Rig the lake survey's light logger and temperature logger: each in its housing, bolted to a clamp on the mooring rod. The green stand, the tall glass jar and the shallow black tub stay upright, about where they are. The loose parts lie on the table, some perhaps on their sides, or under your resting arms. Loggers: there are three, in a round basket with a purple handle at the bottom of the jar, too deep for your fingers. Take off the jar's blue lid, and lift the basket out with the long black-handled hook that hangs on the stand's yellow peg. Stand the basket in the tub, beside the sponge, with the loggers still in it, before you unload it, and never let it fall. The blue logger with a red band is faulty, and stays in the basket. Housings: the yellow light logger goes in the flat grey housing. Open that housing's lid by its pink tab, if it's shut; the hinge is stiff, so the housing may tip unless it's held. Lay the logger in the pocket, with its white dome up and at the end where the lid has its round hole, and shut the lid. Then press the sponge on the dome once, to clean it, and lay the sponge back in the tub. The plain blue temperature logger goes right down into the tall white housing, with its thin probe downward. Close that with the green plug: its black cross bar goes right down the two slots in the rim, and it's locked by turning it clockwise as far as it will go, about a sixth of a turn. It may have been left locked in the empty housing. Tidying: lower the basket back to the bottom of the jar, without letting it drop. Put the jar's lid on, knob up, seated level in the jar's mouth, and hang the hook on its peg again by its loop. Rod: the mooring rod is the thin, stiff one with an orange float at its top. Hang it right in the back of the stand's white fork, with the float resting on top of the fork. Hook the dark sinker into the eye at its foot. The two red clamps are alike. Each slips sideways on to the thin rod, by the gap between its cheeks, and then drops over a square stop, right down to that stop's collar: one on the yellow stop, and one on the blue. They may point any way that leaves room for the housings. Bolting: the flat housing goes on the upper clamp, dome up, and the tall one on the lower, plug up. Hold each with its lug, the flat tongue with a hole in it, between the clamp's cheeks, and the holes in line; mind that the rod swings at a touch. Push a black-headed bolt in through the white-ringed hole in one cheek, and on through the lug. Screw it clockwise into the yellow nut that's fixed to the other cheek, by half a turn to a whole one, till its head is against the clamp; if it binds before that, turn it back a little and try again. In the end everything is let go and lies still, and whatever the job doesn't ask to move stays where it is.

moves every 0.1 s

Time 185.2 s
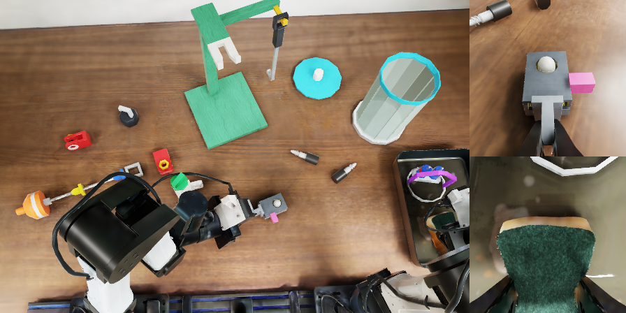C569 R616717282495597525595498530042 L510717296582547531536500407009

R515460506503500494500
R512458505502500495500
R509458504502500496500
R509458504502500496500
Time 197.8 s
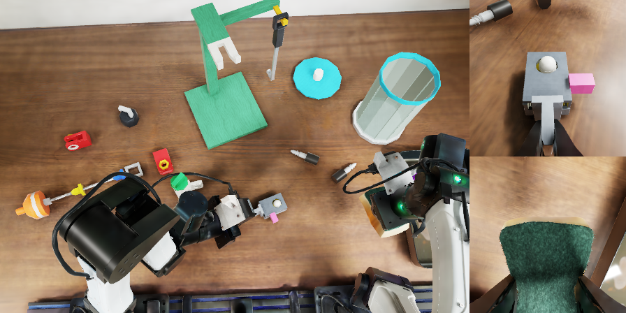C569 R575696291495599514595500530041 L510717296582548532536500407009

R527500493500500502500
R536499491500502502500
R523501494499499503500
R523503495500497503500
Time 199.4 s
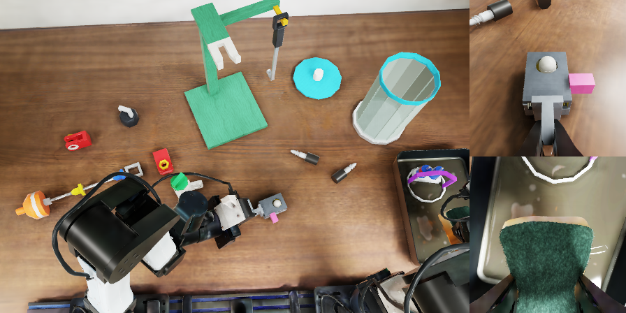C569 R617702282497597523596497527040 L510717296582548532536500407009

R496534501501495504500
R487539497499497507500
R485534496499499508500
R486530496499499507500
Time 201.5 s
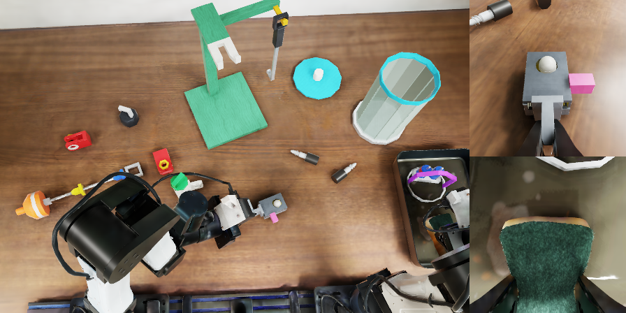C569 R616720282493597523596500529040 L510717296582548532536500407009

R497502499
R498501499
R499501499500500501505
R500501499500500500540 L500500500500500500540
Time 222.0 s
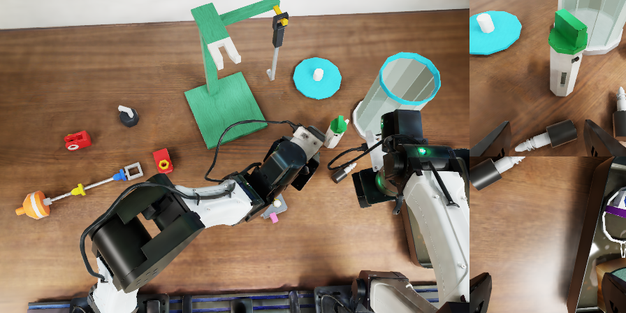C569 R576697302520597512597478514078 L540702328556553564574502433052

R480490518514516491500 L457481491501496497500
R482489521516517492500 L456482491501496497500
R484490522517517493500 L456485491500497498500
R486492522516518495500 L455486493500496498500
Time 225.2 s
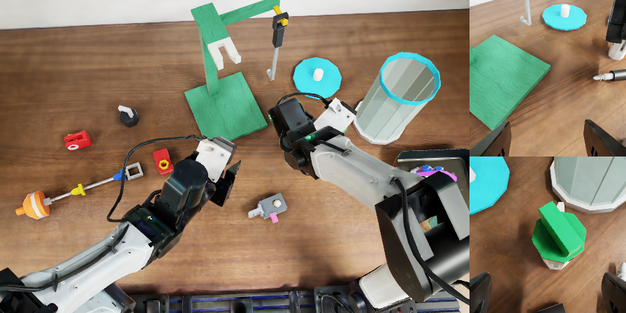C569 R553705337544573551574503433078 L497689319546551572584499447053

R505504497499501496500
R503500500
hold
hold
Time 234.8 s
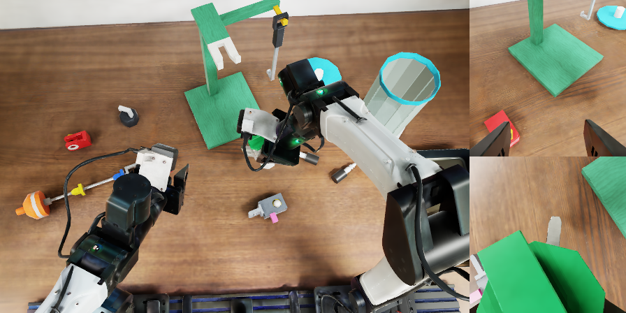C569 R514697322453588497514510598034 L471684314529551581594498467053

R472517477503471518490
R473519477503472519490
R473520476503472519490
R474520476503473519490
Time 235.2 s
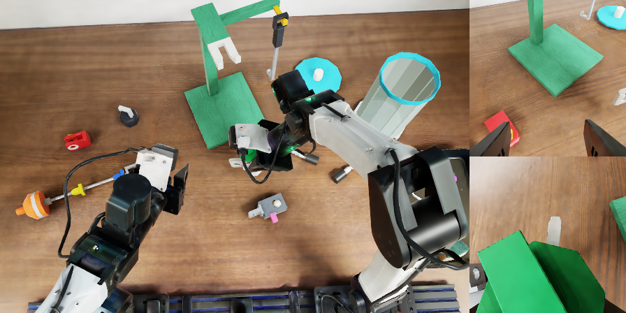C569 R507704320443582488489506599034 L471684314529551581594498467053

R476519477503476518490
R482511480502482515490
R487509482501488511490
R490508485500492509490
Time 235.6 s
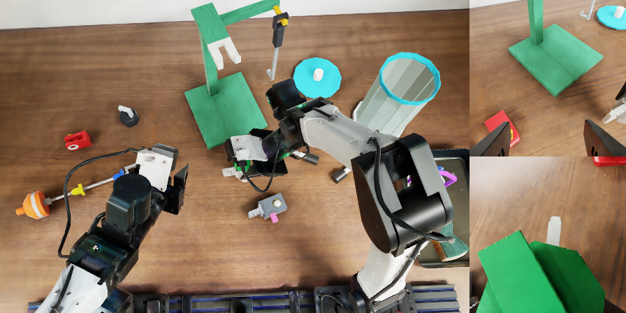C569 R503710318438577483475501597034 L471684314529551581594498467053

R493511486498494507490
R494511485497495506490
R495510487498496505490
R495506487498497505490
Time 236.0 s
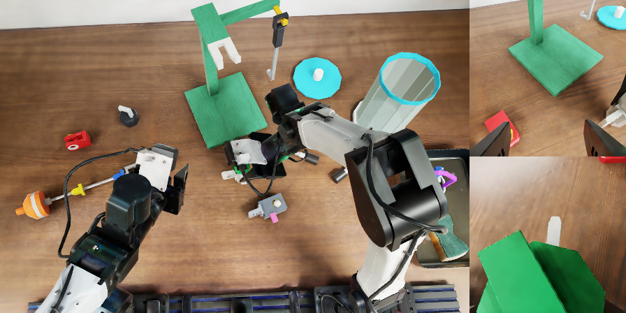C569 R503713318437576483473500596034 L471684314529551581594498467053

R495506487497497505490
R495507487497497505490
R495508487497497505490
R495505487497497504490
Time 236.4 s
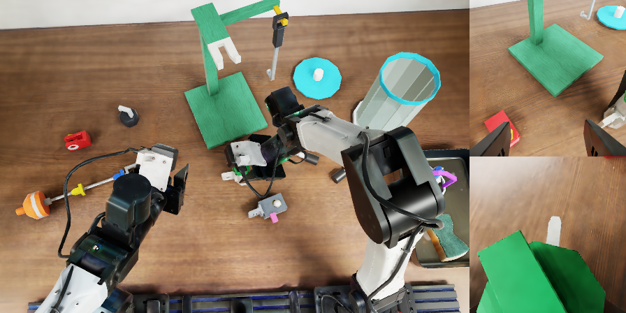C569 R503716318437576483473500596034 L471684314529551581594498467053

R496502487497497504490
R495500487497497504490
R495499487497497505490
R495499487497497505490
R495499487497497504490
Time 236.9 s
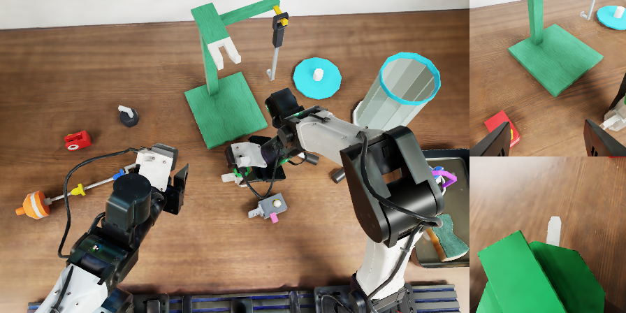C569 R502716317436575481472501596034 L471683314529551581594498467053

R496499490498497504490
R497499493499498503490
R498499497
hold
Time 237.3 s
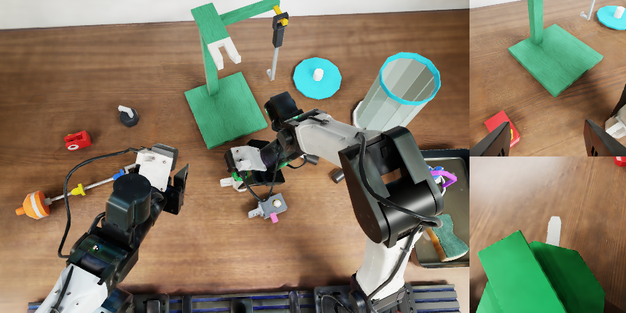C569 R502716314435573479471502596034 L471683314529551581594498467053

hold
hold
R500500501501500500520
R500500501501500500520
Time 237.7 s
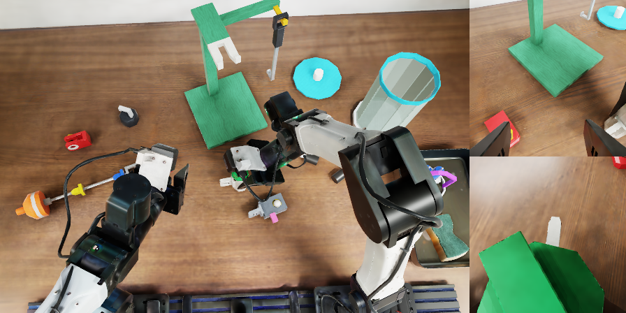C569 R501716315434572479470501595044 L471683314529551581594498467053

R501500500500500499517
hold
hold
hold
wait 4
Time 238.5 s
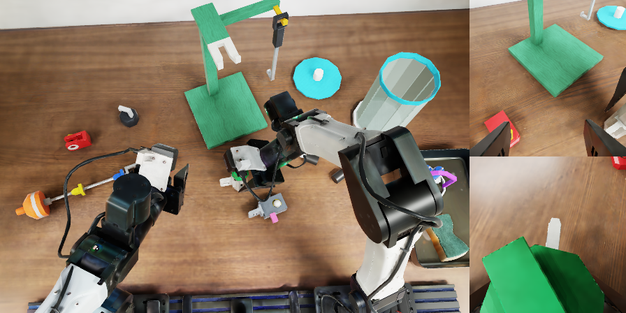C569 R501716315434572479470501595053 L471683314529551581594498467053

R502492508503501501500 L504505499499505501481
R503484516505502502500 L507510498498510502481
R508474521508502503500 L511517496497516503490
R512465527510502504500 L515525493496522504500
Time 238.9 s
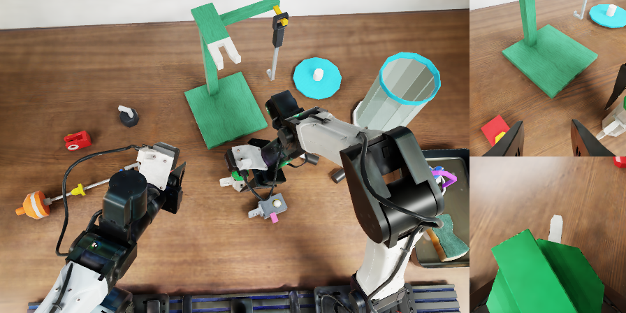C569 R503714315435573479470501596053 L472684315535551578591499460034

R518458528511502504500 L518530490496526504500
R520456525511501504500 L520536486495529504500
R517463515503505500500 L521540483495530503500
R513470507496509497500 L521541481496531501500
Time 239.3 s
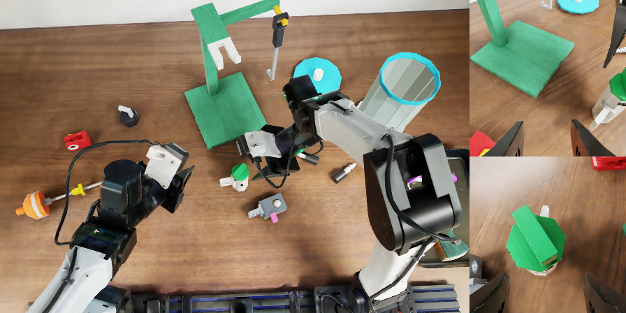C569 R509705318435573481473501596053 L476690316552552568579501439034

R510474505492513494500 L521539479498531499500
R510475507490517492500 L521538477499531497500
R509474509489520490500 L520536475500530495500
R508474508488522489500 L519534474500530494500
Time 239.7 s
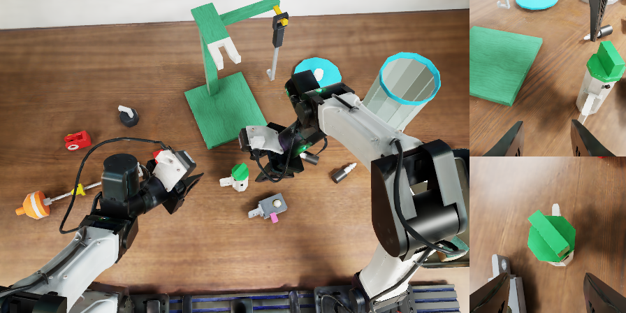C569 R512700315440576477486518597053 L480698315569548554561502420034

R507473510489523489500 L519532474501529493500
R506471511490524489500 L518529474503528491500
R505470512490524489500 L516525475503525491500
R504470511491525489500 L514522475501522491500
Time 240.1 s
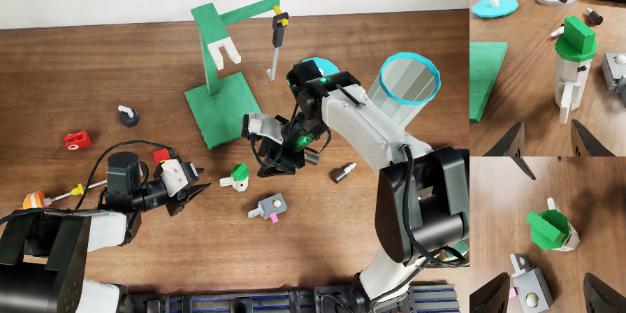C569 R514695316445580477509533594053 L484706312584540538540503408034

R502472510491524489500 L510513479500516493500
R501472508491524489500 L507506484499510496500
R500472508492525489500 L504501489500506497500
R499473508492525489500 L503502492499504498500
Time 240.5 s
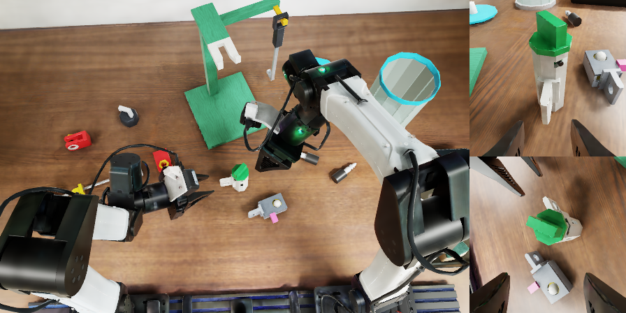C569 R514689316451584477533542585053 L486707310588536531532503405034

R499473507492525489500 L502503492498503498500
R498474507493525488500 L501504493497502499500
R497477507493526488500 L501504494497502499500
R497479506493526488500 L500504495
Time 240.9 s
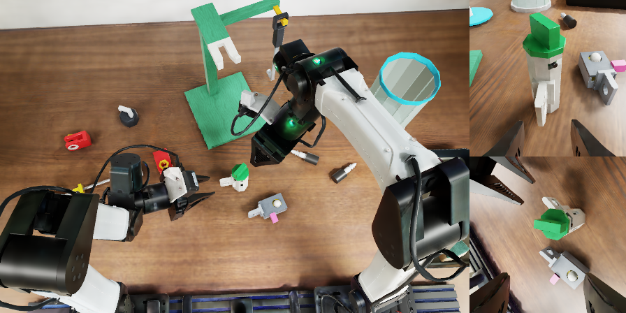C569 R513683316457588478555545571053 L486707309589535528529503404034

R497481506493527488500 L500503496
R497483506494527487500 L500502497
R496485506494527487500 L500502498
R495487506494528487500 L500502498
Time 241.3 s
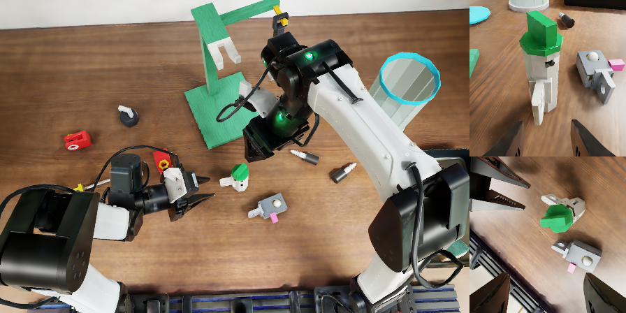C569 R512677315464591480574541553053 L486707308589535528529502404034

R495490506494528487500 L500501498
R495493506494529487500
R495495506495529487500
R494496506496529487500
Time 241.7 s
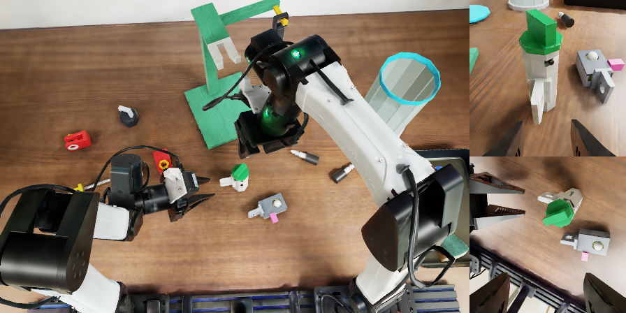C569 R509675314471594482589534531053 L486707308589535527529501404034

R494496506496529487500
R494497506497530487500
R495499507498530487500
R495500507499530487500
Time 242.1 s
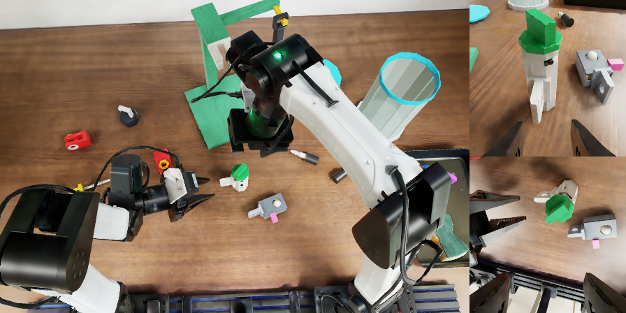C569 R506674313478596483597524506053 L486708308589535527529501404034

R496502507500531488500
R496503507501531488500
R496504507502531489500
R496506508503531489500
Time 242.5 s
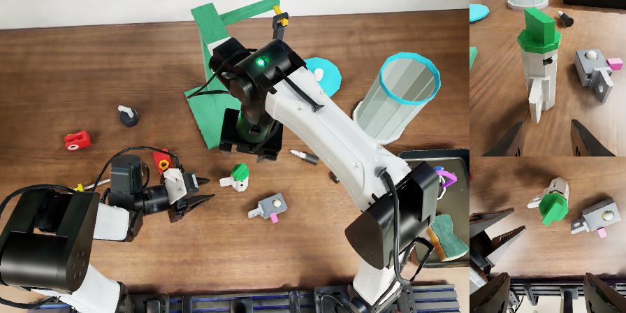C569 R504675312485598486597512481053 L486708308589536527529501404034

R497508508504531490500
R497510508504531490500
R498514508505532490500
R499519506504532490500
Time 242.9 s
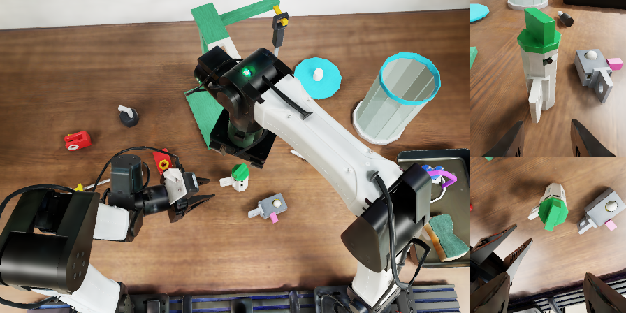C569 R501677312490599493590506456053 L486708308589536527529501404034

R502522505504531490500
R503522505504529491500
R504521506503522493500
R505519506502514494500
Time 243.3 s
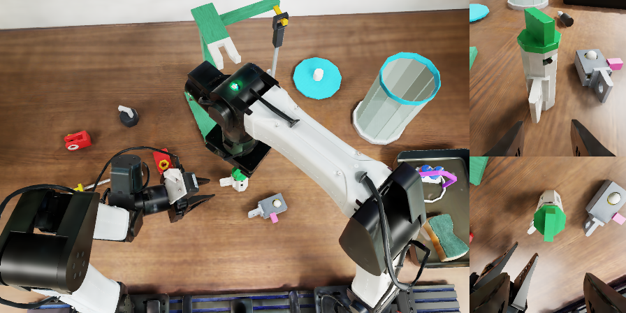C569 R501682312495600497578502437053 L486708308589536527529501404034

R505517506502509496500
R504516505502506496500
R504515504501504497500
R503514505502503497500
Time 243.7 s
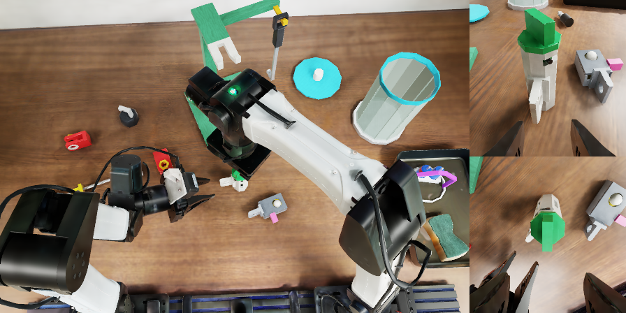C569 R501686313496600497576501435053 L486708308589535527529501404034

R503514505502503497500
R504511504501503497500
R504508504501503497500
R503506504502503497500
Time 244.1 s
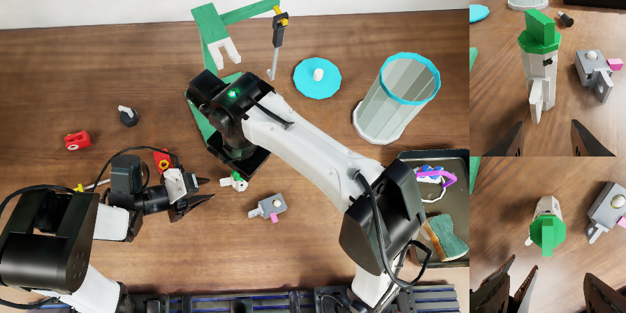C569 R501688313496600497575501434053 L486708308589535527529501404034

R503506504502503497500
R503506504502502497500
R503506504501502498500
R503505504
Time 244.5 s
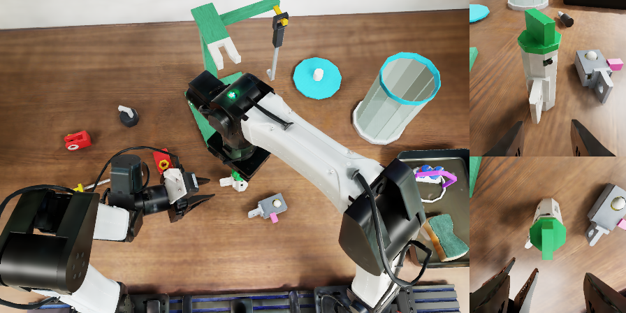C569 R501688313497600498575501434053 L486708308589535527529501404034

R502504503
R502502502
R502501502
hold
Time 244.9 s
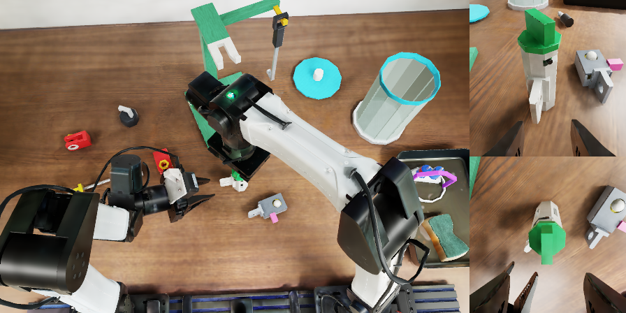C569 R502689313498600498574500433053 L486708308589535527529501404034

hold
R502506502500501499482 L505504503
R503511503500501499482 L510508505
R504516504500501499491 L513514507
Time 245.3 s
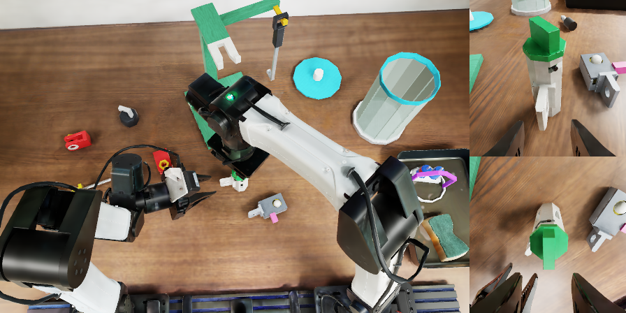C569 R502691314498600499574501433036 L487707309590534529529504404034

R505517504 L514519505496500501500
R505511503500501499500 L510515505497499501500
R504509502 L510510507
R502509502 L510508508
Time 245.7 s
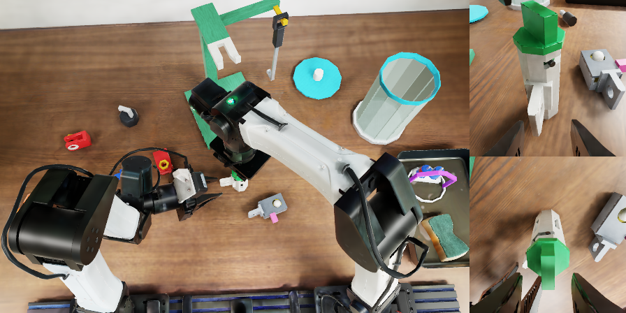C569 R502696314499600499574500432036 L490711309589535528529503404034

R502509501 L511508508
R502507500 L508506508
R502506501 L508506507
R501507501 L509506507
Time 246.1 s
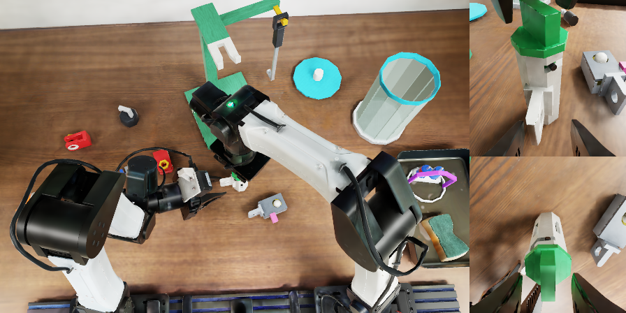C569 R502698314499600499574500432036 L493712310589535528530502405034

R502508501 L510507507
R502508501 L510506508
R502505501 L507505507
R502502501 L505504506
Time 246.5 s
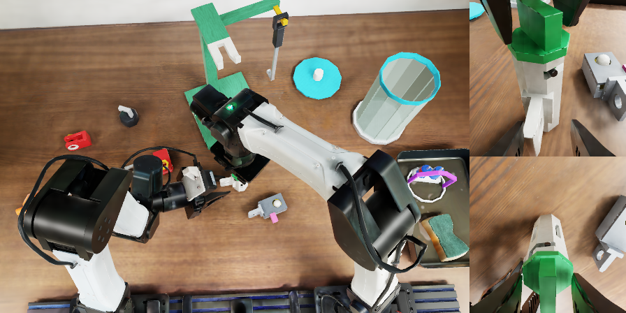C569 R502700314499600499574500432036 L494712311589535528530502405034

L503504505
L503504505
L504504505
L503503503
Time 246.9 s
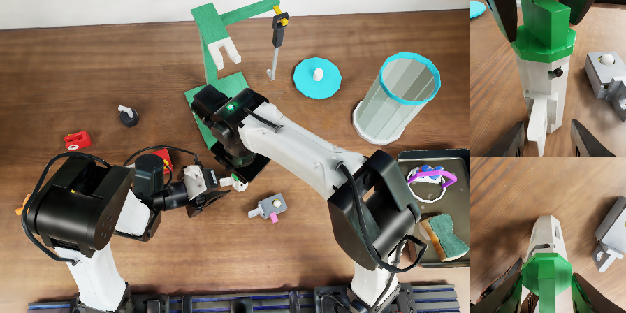C569 R503700315499600499573500432036 L495713312589536528530502405034

L502502502
hold
R500500500500500500465 L500500501500500500466
R500500500500500500465 L500500500500500499466
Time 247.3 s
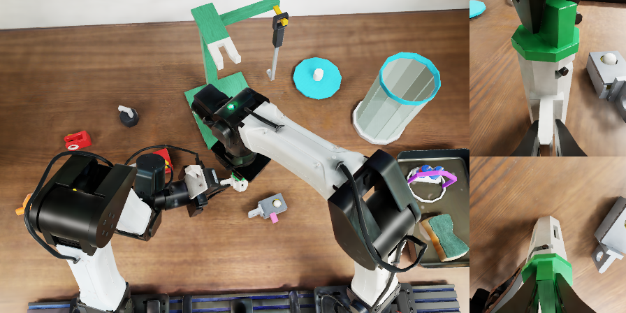C569 R503700315499600499573500432011 L495714312589536529530502405010

R500500500500500500489 L500500500500500499489
R500500500500500500492 L500500499499500500492
R500500500500500500492 L500500499499501500492
R500500500500500500492 L500500499500501500492
